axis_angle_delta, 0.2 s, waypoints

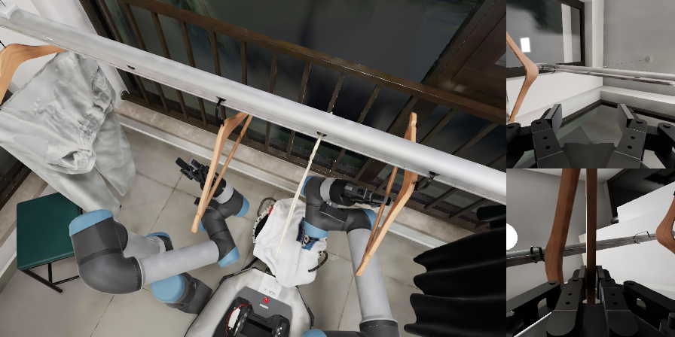R 402 -181 1163, -20 -62 76, 17 -79 -59, 10. L 337 370 1054, -1 60 80, 1 -80 60, 60. Camera 17 11 1942, 39 17 -91, 40 -92 0

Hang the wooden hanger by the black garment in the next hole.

right position: -5.3 -0.3 -1.0; rotation: 0.01 1.00 0.00 12.9; gripper: 0.0
left position: 0.0 0.0 0.0; rotation: -0.78 0.62 0.13 0.1; gripper: 6.0
